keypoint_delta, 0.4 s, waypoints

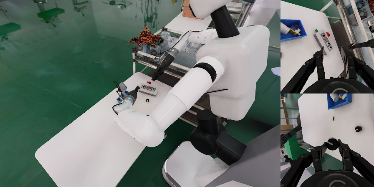R 116 756 913, -61 63 -48, 43 77 48, 29. L -30 735 765, 15 45 88, 63 -73 26, 43. Camera 997, 0 71 70, 100 0 0

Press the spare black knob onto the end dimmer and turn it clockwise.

R496543518538560532515519539 L467529527498575468477553444
